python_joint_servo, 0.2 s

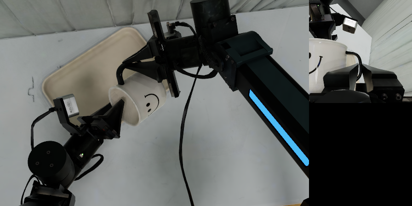R joints 13 134 110 -26 -58 87, 499 34 215, 9 92 -38, 72 20 66, 7. L joints -15 119 38 69 25 -48, 436 73 144, 76 -62 -21, 24 56 -79, 37. Camera 260 9 759, 27 -3 -96, -11 -99 0
right.servo_j([0.233, 2.336, 1.923, -0.447, -1.015, 1.525])
right.gripper.move(0.007)
left.servo_j([-0.264, 2.072, 0.658, 1.203, 0.433, -0.842])
left.gripper.move(0.037)

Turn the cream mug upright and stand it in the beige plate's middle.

right.gripper.move(0.000)
left.servo_j([-0.272, 2.089, 0.686, 1.189, 0.424, -0.854])
left.gripper.move(0.038)
